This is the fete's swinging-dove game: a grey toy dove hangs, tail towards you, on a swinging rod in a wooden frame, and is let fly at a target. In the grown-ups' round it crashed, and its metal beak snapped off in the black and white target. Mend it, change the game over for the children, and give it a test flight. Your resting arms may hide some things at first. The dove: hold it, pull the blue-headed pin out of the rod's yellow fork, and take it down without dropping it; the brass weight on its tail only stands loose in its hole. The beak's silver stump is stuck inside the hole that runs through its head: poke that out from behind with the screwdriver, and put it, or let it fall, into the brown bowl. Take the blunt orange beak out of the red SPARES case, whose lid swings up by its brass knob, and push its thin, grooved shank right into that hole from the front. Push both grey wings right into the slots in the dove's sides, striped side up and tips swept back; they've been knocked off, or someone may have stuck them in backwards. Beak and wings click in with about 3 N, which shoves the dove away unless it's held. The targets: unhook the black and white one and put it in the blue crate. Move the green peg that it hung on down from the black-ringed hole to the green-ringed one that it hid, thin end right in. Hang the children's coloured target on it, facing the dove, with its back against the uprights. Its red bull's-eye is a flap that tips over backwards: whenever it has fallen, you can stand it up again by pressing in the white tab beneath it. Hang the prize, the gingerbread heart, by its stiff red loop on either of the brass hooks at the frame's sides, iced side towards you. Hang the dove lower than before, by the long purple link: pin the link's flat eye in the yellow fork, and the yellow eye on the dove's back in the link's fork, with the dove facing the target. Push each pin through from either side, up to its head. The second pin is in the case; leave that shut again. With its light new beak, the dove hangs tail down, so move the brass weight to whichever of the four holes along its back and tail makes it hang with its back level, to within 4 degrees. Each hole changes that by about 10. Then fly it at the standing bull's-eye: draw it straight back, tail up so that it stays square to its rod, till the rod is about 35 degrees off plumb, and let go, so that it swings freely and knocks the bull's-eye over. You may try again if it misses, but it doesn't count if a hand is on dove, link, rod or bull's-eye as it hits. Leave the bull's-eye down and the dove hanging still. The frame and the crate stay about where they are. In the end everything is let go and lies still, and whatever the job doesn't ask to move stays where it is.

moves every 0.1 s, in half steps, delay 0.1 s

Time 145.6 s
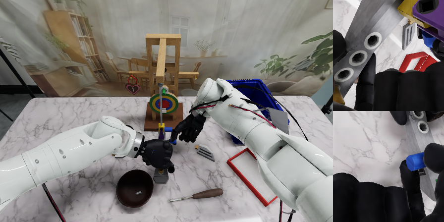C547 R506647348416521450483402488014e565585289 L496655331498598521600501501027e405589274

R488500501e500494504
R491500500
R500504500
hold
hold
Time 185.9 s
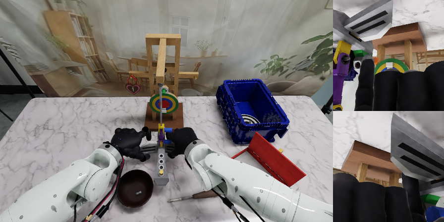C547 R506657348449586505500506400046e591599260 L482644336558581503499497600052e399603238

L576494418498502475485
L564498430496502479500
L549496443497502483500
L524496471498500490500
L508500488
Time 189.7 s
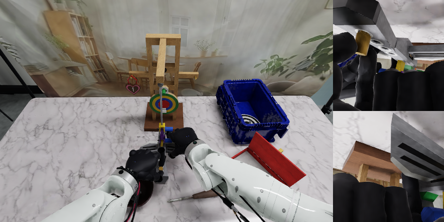C547 R507658348449586505500506400046e591599260 L497647320569572499499503600013e404607230

L502488505
L501486503
L499482502504500502491
L499484502
L502492501
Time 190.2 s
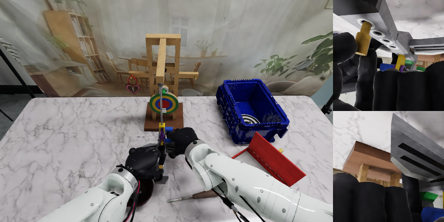C547 R507658348449586505500506400046e591599260 L497644320569572499499503600013e403607230

hold
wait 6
L502498516503500503491
L502498529506500507491
L501498538507500510491
L502500536505500509491
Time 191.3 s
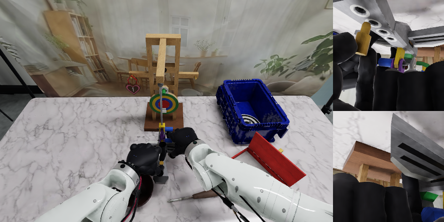C547 R507658348449586505500506400046e591599260 L498643324566575501499499600013e404607233

L502500534506500507491
L502502529506500507491
L502508516
L500510504
L498514499
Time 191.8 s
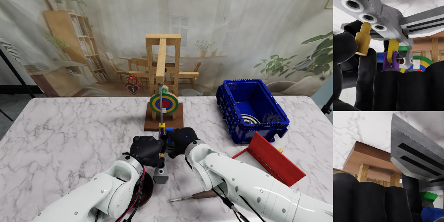C547 R507658348449586505500506400046e591599260 L498644330562578504499495600013e406608238

L499516497
L501516494
L501512492
L497506497
L494506499
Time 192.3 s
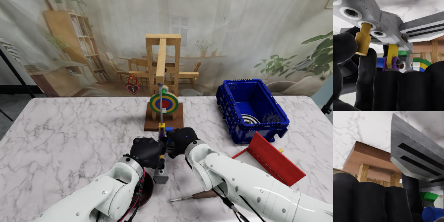C547 R507658348449586505500506400046e591599260 L498646330562578505499495600013e407608237

L497508501
L500510504
L504508500
L506504496
L502508496
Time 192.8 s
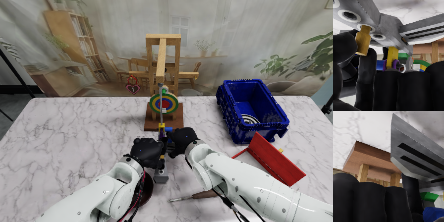C547 R507657348449586505500506400046e591599260 L498647330562578504499495600013e407608237

L497514497
L495512498
L497508497
L499506497
L499506497
